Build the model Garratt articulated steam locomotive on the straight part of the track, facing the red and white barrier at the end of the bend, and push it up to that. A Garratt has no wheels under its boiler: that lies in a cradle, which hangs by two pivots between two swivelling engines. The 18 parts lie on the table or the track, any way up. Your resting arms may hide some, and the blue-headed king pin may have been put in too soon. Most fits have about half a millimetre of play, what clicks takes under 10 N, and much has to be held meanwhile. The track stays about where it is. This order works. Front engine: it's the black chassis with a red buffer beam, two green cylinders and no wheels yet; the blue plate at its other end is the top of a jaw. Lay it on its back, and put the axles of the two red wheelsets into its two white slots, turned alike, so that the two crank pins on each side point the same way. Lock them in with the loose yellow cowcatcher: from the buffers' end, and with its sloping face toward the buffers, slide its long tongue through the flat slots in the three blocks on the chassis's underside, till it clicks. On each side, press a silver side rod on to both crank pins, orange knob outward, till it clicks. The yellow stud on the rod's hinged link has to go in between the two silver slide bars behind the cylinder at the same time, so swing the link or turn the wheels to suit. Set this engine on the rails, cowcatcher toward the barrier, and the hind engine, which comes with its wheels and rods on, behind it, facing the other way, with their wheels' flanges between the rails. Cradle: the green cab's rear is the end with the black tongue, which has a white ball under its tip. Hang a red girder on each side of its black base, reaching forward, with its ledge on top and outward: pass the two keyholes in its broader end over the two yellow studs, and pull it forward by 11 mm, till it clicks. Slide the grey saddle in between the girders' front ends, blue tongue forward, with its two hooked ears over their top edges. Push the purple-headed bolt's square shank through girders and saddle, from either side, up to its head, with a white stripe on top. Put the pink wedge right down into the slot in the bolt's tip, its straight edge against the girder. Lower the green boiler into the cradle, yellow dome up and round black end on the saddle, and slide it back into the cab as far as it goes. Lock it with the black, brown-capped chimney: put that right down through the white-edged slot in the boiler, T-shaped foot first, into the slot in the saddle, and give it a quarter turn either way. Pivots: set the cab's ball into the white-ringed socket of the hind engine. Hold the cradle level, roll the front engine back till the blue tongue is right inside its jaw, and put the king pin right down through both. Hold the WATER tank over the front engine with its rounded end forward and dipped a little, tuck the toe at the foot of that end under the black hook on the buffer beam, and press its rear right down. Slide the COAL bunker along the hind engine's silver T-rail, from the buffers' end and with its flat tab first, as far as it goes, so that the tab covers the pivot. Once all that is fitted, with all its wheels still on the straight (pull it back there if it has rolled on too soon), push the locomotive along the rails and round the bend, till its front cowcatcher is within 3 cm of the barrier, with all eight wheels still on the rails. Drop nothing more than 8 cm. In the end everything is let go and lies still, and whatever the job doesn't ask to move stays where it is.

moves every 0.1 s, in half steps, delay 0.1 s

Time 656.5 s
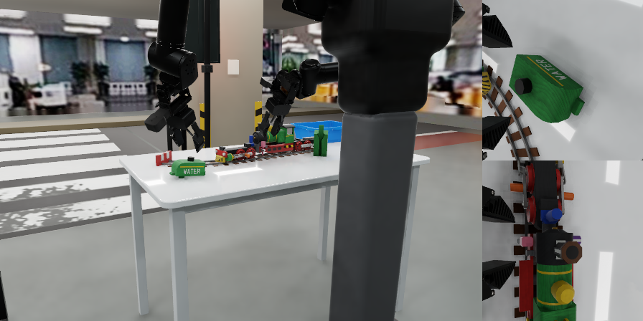C513 R527556613475587542585499553046e627483596 L456560551514588546417485554076e473429492

L487500507490534497500
L485500509490534497500
L487500507490534497500
L487500510490536497500
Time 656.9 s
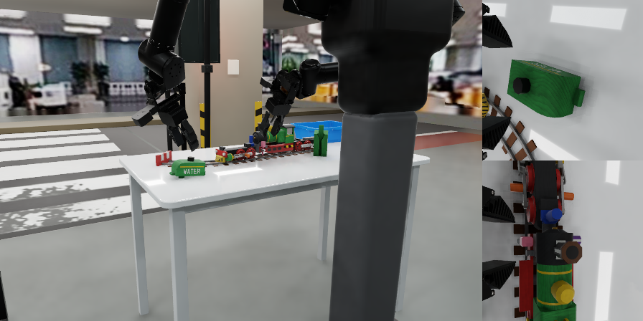C513 R527556613475587542585499553046e627483596 L455560552528590533433493574076e473433498

L485500509490536497500
L485502509491534498500
L488502506496518499500
L493502502
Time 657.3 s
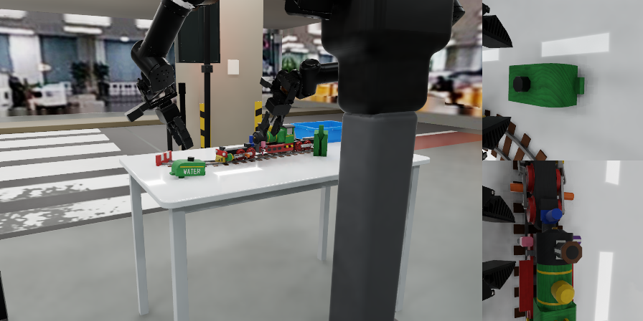C513 R527556613475587542585499553046e627483596 L453559553536591519453500588076e474441504

hold
hold
hold
L509524505
L517544511
